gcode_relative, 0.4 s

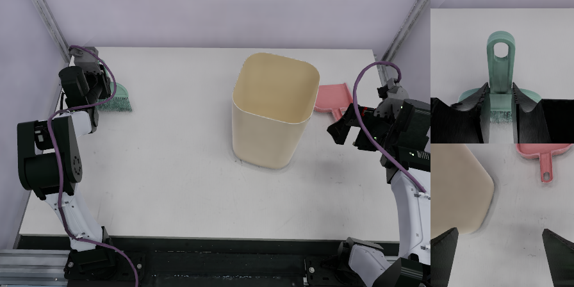R 308 -310 203, 82 22 -53, 7 -95 -30, 96. L 527 375 134, 96 -3 -26, -2 -100 3, 24. Camera -173 12 956, 50 2 -87, 2 -100 -1

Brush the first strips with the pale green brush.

T2 G91 G1 X-103.2 Y-3.7 Z-28.6 A-1.4 B4.7 C-0.5 S0.0
